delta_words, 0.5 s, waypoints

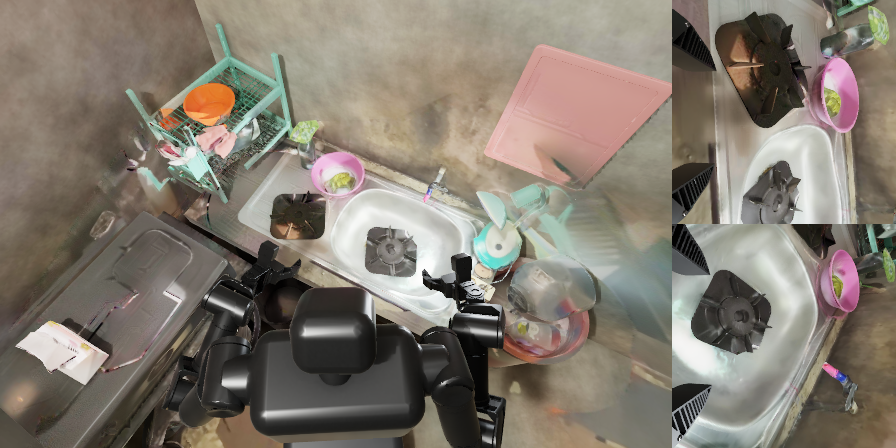R 297 1172 488, -25 61 75, 95 2 30, 94. L -188 1214 551, 41 59 70, 84 5 -53, 84. Camera 1444, -2 88 48, 100 2 0

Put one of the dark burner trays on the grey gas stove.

L right 50 down 51 away 147 tipnear 14 cw 20 tipleft 8 open 1
